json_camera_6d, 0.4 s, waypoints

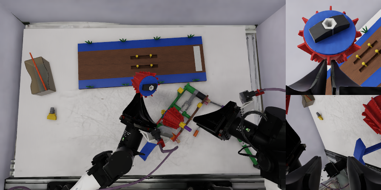R 183 81 569, -66 -39 64, 50 42 76, 35. L -9 8 557, 37 -92 9, 69 35 63, 3. Camera 841, 1 -13 -99
{"right": {"position": [0.183, 0.081, 0.569], "rotation": [0.569, -0.819, 0.079, 0.496, 0.418, 0.761], "gripper": 0.035}, "left": {"position": [-0.009, 0.008, 0.557], "rotation": [0.614, 0.172, -0.770, 0.695, 0.345, 0.631], "gripper": 0.003}}

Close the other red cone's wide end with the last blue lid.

{"right": {"position": [0.218, 0.141, 0.633], "rotation": [0.095, -0.806, -0.584, 0.702, -0.361, 0.614], "gripper": 0.042}, "left": {"position": [-0.082, 0.082, 0.609], "rotation": [0.539, -0.017, -0.842, 0.627, 0.676, 0.387], "gripper": 0.000}}
